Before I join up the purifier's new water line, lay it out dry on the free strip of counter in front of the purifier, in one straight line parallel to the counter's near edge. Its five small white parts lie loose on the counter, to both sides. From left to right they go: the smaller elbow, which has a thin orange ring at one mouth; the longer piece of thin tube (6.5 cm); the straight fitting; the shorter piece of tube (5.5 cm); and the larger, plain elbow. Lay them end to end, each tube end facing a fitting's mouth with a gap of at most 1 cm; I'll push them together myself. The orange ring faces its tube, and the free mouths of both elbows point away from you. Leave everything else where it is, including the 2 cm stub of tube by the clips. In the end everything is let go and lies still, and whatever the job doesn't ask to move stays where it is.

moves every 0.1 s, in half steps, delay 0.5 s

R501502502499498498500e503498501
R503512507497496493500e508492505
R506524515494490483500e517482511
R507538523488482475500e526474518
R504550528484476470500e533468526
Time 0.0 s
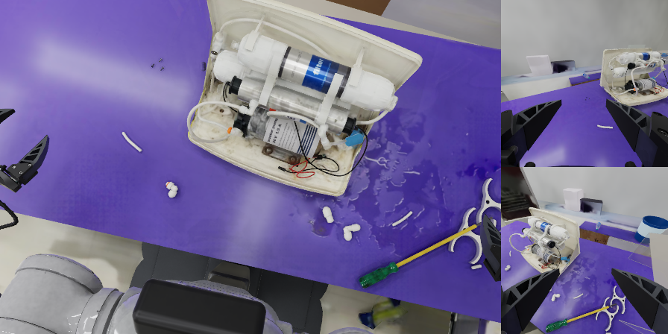C580 R595652257484559579598500520089e574645143 L400681299557527578580503440090e407697192

R503562531483470466500e537466531
R500572532481462462500e542464537
R494586530478454459500e545464545
R489596526476448460500e548468552
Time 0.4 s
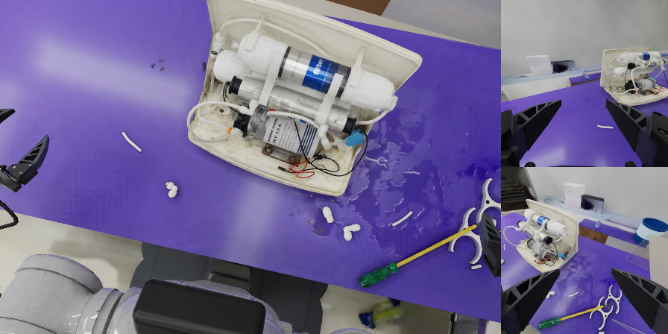C580 R597656259485563576596492525089e576642144 L400681299557527578580503440090e407697192

R481604518472442461500e548474559
R478610510470436462500e548480563
R475614503471432464500e545486566
R472616494471430468500e540494566
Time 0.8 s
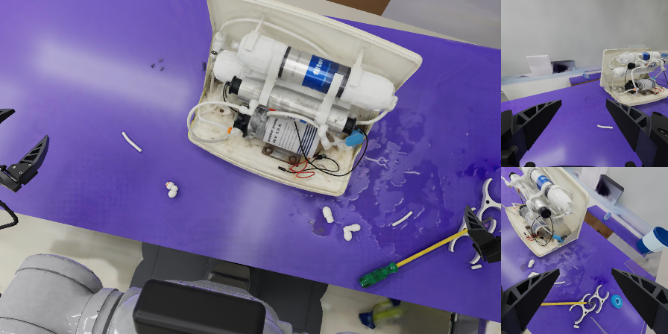C580 R598670266488577563579469553089e585635152 L400681299557527578580503440090e407697192

R469614482470430473500e536504565
R471610475472432477500e533510562
R474602471473434480500e527516560
R475592469474438482500e523520555
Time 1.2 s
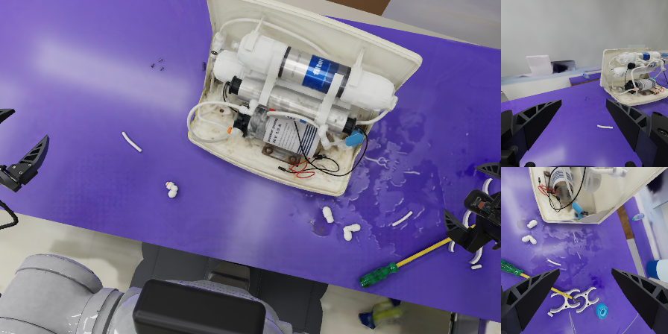C580 R596689269489589544543464583089e593631162 L400681299557527578580503440090e407697192

R478580470477446485500e519522549
R478568472480454488500e514522542
R484556476484462491500e510520532
R486540482488470496500e507516523
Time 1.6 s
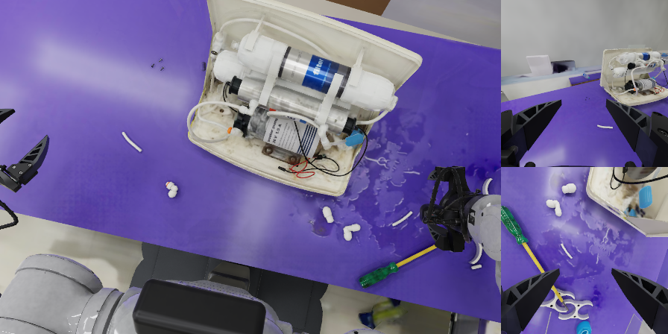C580 R590714265493598518484481597089e601632176 L400681299557527578580503440090e407697192

R491524488493484498500e503510514
R498510494497494499500e502504506
R501504497
hold
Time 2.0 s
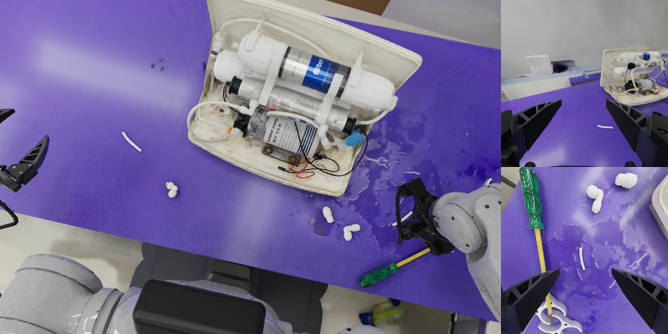C580 R587727260499600503451497587089e604636184 L400681299557527578580503440090e407697192

hold
hold
R499504498500500500460
R500506500500500500460
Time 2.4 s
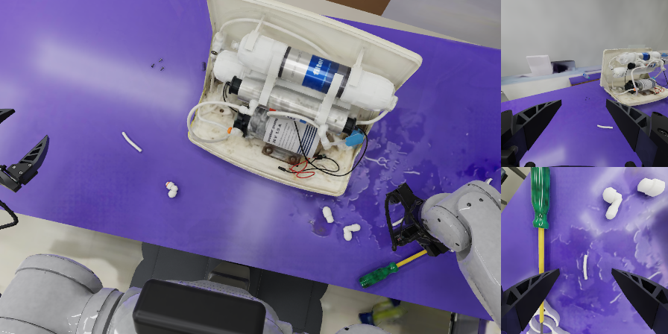C580 R586730258500600501444499583089e604637186 L400681299557527578580503440090e407697192

R502508499500500500460
R501508502500502500465
R500508500500502500477
R500508500500500500491
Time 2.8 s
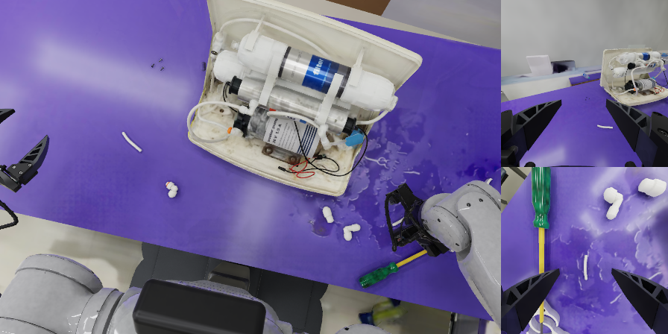C580 R586730258500600501444499583076e604637186 L400681299557527578580503440090e407697192

R502508499
R500508500
R500508500
R501508502
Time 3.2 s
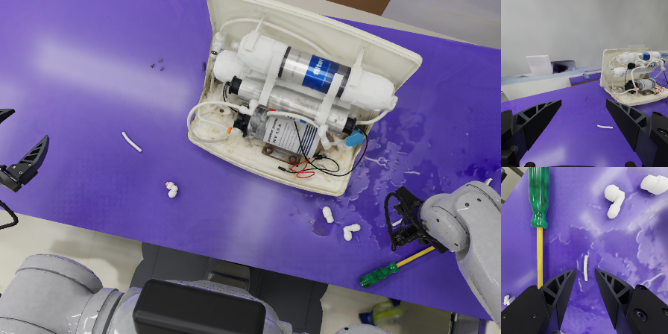C580 R586732258500600501444499583024e605638186 L400681299557527578580503440090e407697192

R501508502
R500508500
R500508500
R503506501
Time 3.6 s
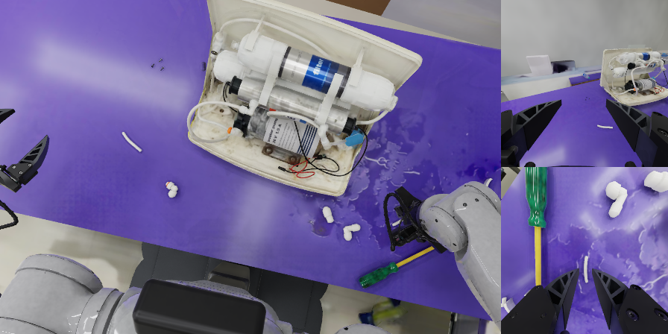C580 R586733258500600501444499583023e605638187 L400681299557527578580503440090e407697192

R501506502
R500506500
R500506500
R502508499
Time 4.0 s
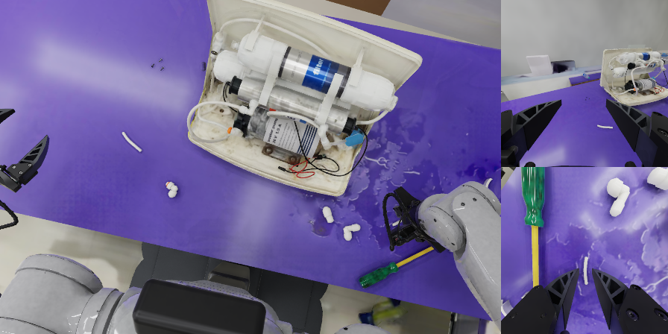C580 R586735259500600501444499583023e605638187 L400681299557527578580503440090e407697192

R500508500
R500508500
R501508502
R500508500
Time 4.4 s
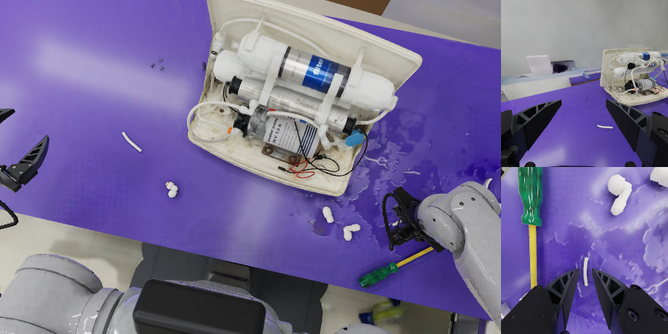C580 R586735259500600501444499583023e605639188 L400681299557527578580503440090e407697192

R500508500
R500508500
R500500500
hold
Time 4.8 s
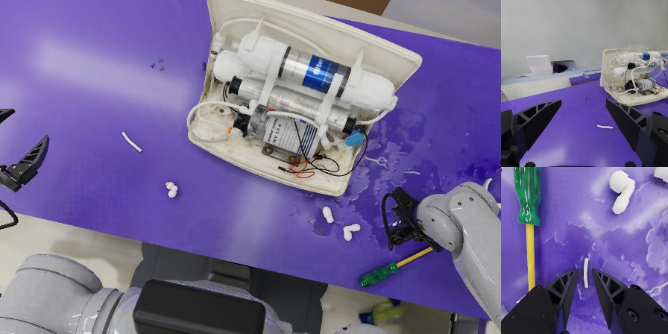C580 R587737259500600501444499583023e605639188 L400681299557527578580503440090e407697192

R500498500
R499496498
R499496498
hold
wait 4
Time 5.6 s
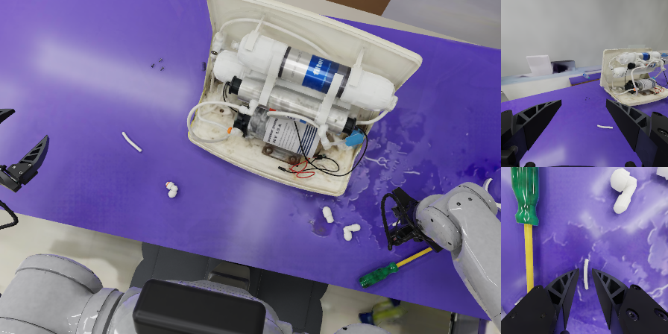C580 R586737258500600501444499583023e605639188 L400681299557527578580503440090e407697192

hold
R499498503
R499500503500502500494
R498500501500502500494
R498500501500500500489
R500500500500500500490
R500500500500500500492
R500500500500500500495
R500500500500500500495
R500500500500500500495
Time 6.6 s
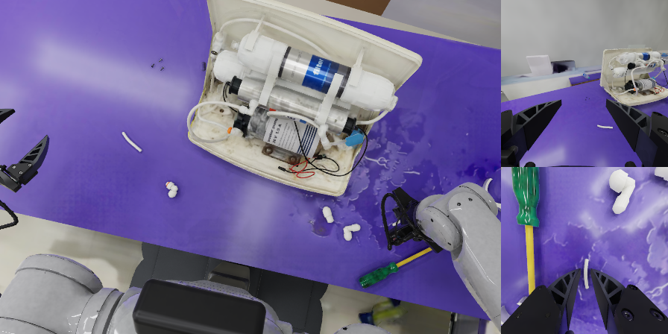C580 R586737258500600501445500584016e605639188 L400681299557527578580503440090e407697192

R500500500500500500495
R500464500500500500504
R500428500
R504444505
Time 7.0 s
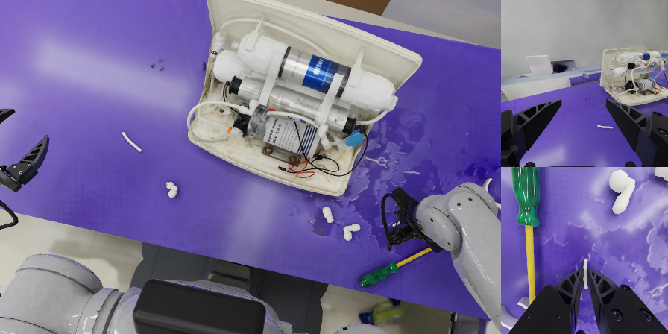C580 R586737258500600501445500584006e605639188 L400681299557527578580503440090e407697192

R503482503
hold
hold
R483504500499492503500e502506506
R433512504499468509500e505522519
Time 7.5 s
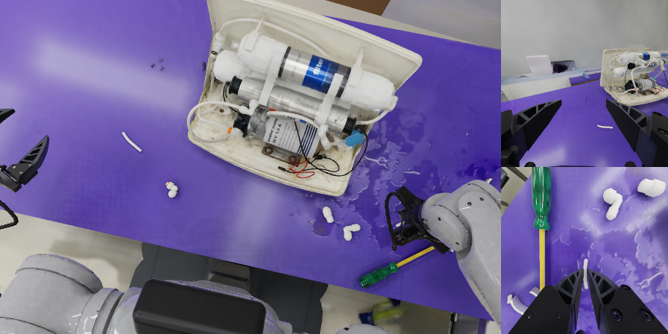C580 R586729258500600500445500584006e604637186 L400681299557527578580503440090e407697192

R374516508498438518500e508538542
R331514501498414522500e510546565
R322506487499400520500e507542581
R334496470499396515500e504532588
R369492460501402508500e499516586
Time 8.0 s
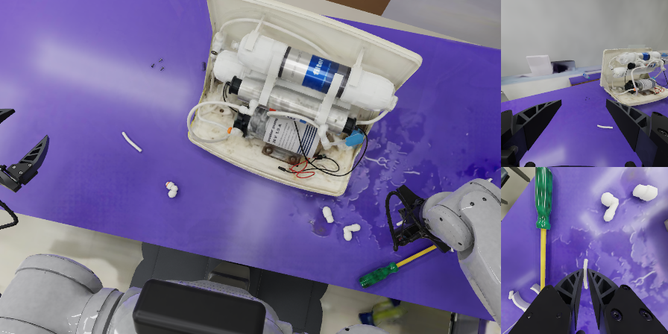C580 R583728259499600501441499580006e605638187 L400681299557527578580503440090e407697192

R410492460501420504500e496506572
R448494471500448500500e496500546
R480498486500478500500e497500520
R496500495
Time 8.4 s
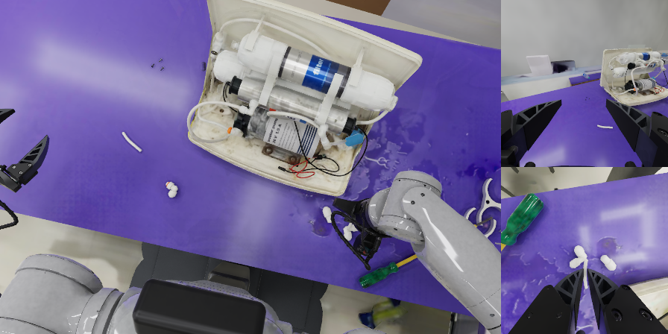C580 R548730257486599493403488522006e606646200 L400681299557527578580503440090e407697192

hold
hold
hold
R491500505501496502500e499500509
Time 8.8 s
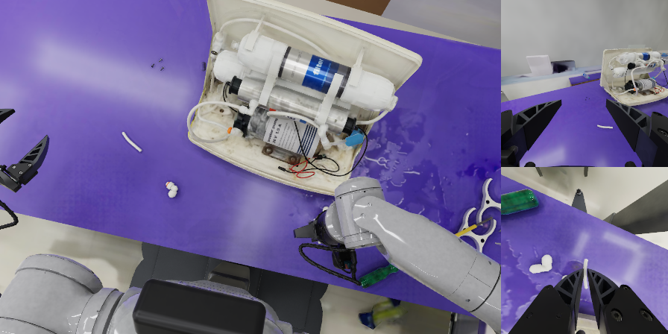C580 R536728251489599489402487483006e605647211 L400681299557527578580503440090e407697192

R467498519508486505500e495500532
R435494536517470511500e488496563
R408488540520454514500e479488590
R398486535521440511500e468476611
R399488522520430507500e452460621
R412494504517424500500e439442620
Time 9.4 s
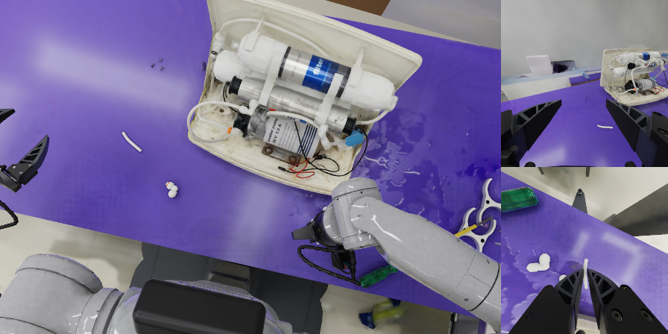C580 R533728253487599491403486479006e604646216 L400681299557527578580503440090e407697192

R437502492516424492500e425428612
R466508483511428483500e419420596
R495514481508434477500e417420575
R514516486506446476500e423428555
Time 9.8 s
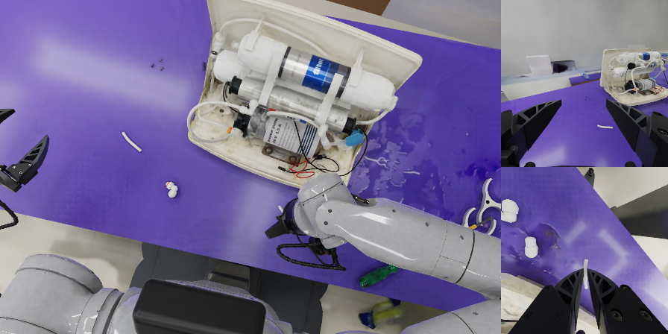C580 R516726260480598499417483446006e600643230 L400681299557527578580503440090e407697192

R526514490504460477500e437442537
R521508498502476484500e459464520
R511504500500490494500e482486509
R503502501
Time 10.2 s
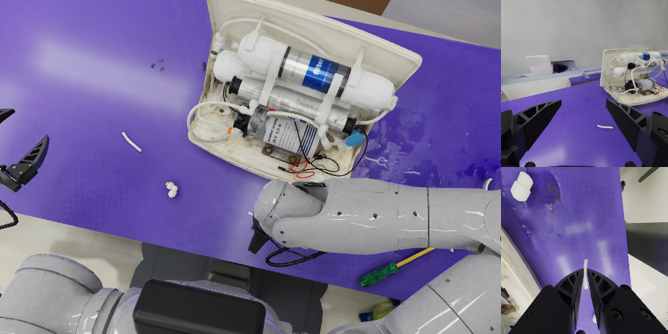C580 R504726257488599500460495408007e585628251 L400681299557527578580503440090e407697192

hold
hold
hold
R503512501502502499490
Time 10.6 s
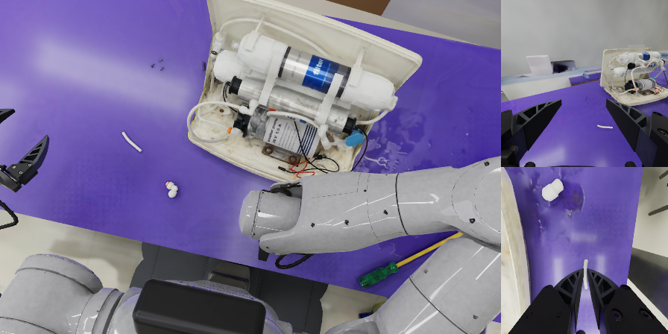C580 R508728256499600500478500402007e576619257 L400681299557527578580503440090e407697192

R503524501
R503526497e469484514
R501526497e460474518
R505524502
R502526499
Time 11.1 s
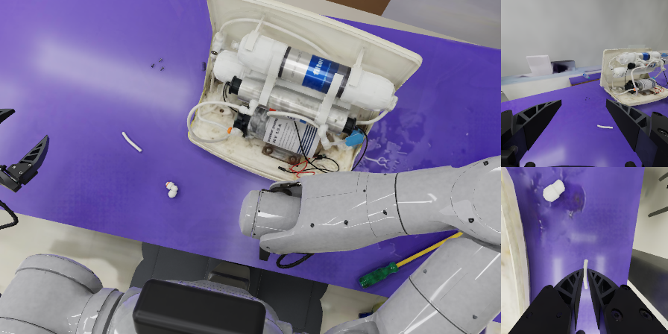C580 R508729256499600501478501402006e574619258 L400681299557527578580503440090e407697192

R500518500e473490513
R499512498e468480510
R503508501
R502506499
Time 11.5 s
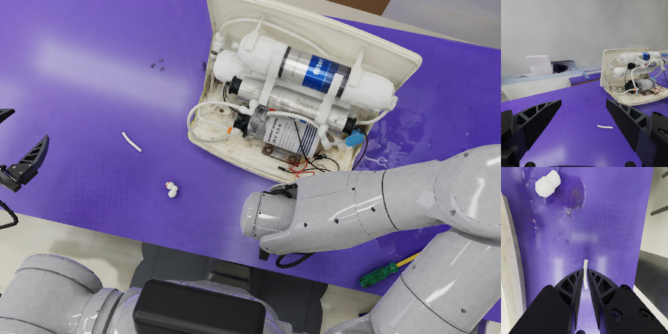C580 R508734256500600501478500403006e570617260 L400681299557527578580503440090e407697192

hold
Re482488503
Re480484503
R500504500497500499514
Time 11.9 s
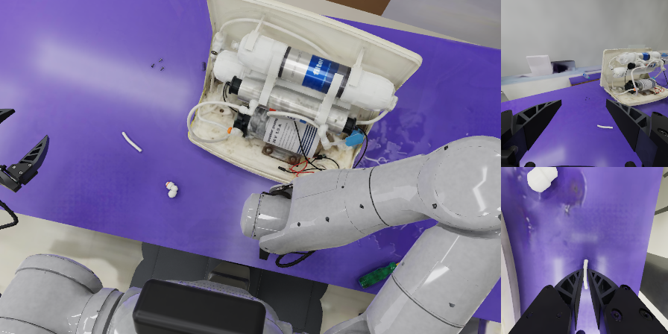C580 R508737256500600501478501402006e566615262 L400681299557527578580503440090e407697192

R500504500497500499509
R500502500500500500506
hold
hold
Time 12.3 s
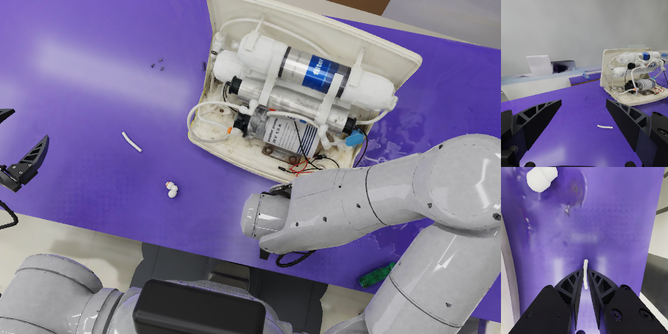C580 R508737256499600501478501402006e564614262 L400681299557527578580503440090e407697192

hold
R498464501500500500536
R500428500500500500536
R498446505503500501523
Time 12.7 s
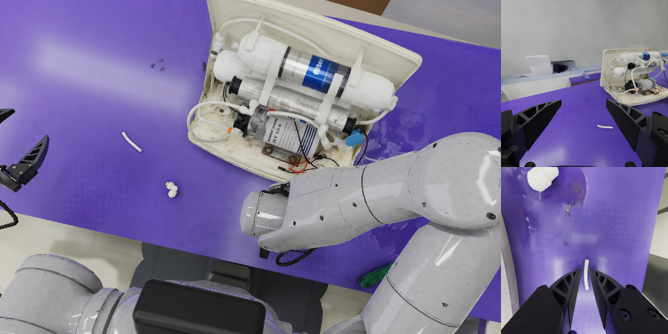C580 R508737256500600500478500402015e563613263 L400681299557527578580503440090e407697192

R497480503503500501506e498478488
Re493490498
hold
hold
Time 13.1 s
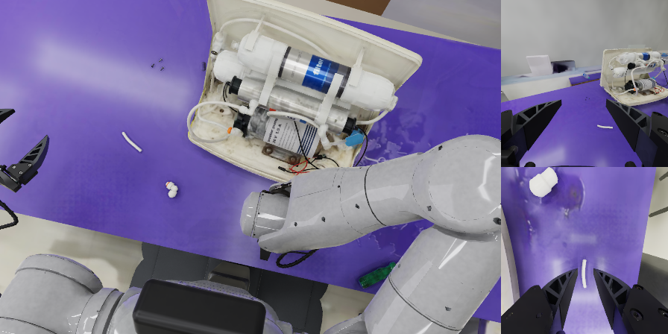C580 R509733255500600499478499403036e564611261 L400681299557527578580503440090e407697192

hold
R502500499498504501500e506500498
R504500499496520506500e520504490
R504498500492542512500e543508479
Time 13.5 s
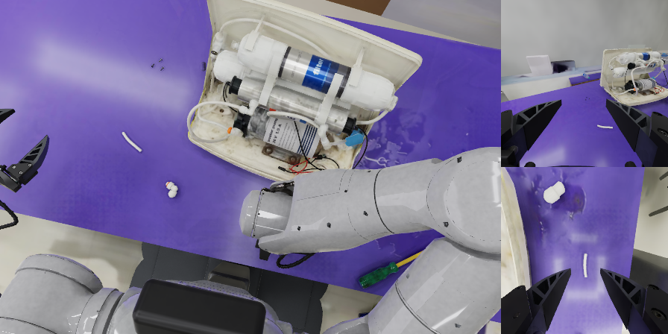C580 R508728256500600500477500403051e565606258 L400681299557527578580503440090e407697192

R509496501487562516500e562514467
R512496504486576518500e573518457
R516496509484588519500e580524446
R520496507480594521500e583530436
R524498506477594519500e579534431
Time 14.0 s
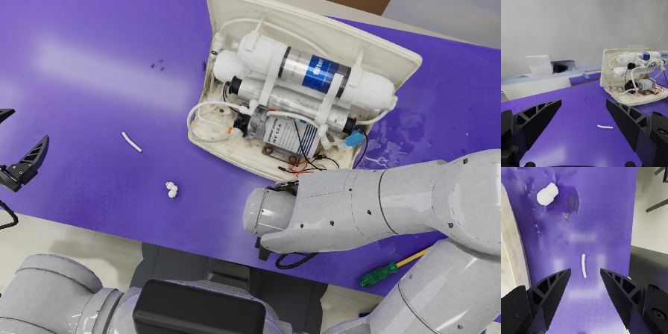C580 R508728255497600498468497405051e568606256 L400681299557527578580503440090e407697192

R524500501476590516500e570536430
R523502498475582512500e558536435
R521504494476568509500e546534442
R517504494481552507500e533526453
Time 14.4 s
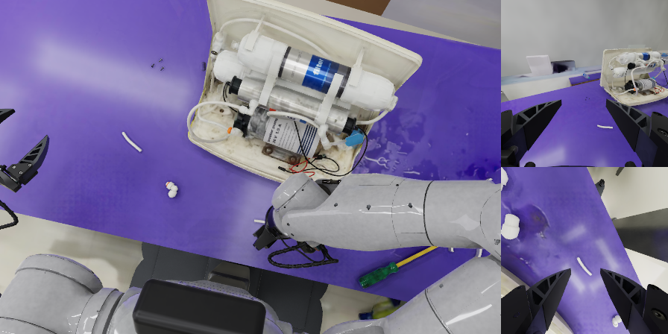C580 R511727256481598492424480438051e581610248 L400681299557527578580503440090e407697192

R511504496489532504500e521516471
R506502498496514501500e508508486
hold
hold
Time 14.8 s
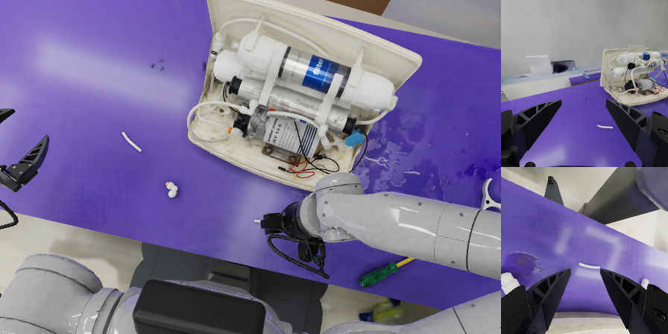C580 R515727255465593492406465503051e594617234 L400681299557527578580503440090e407697192

hold
hold
R504500500497504499500e499498498
R519502504494518496500e500488494
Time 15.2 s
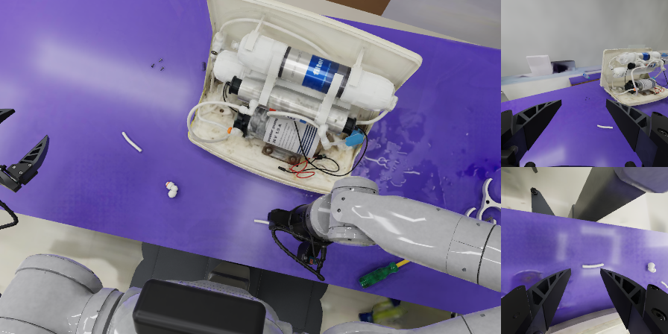C580 R517728255462592493409464518051e598620229 L400681299557527578580503440090e407697192

R538504509491536493500e498476484
R559506509487552488500e499468475
R576506509485566484500e499462468
R589504504482574481500e496460461
R597502495480576482500e496462456
R596500487482576481500e495466455
